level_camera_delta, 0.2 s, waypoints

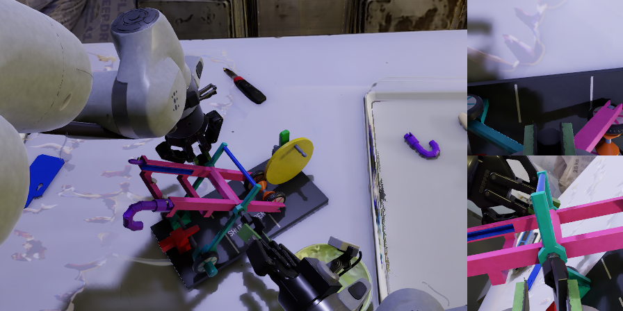R -34 717 403, -56 0 83, 48 82 32, 29. L -130 711 571, 11 99 7, 84 -13 52, 19. Camera 846, -7 78 63, 100 9 0

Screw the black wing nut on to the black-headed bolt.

R516494486532502453501 L500500500499499500482
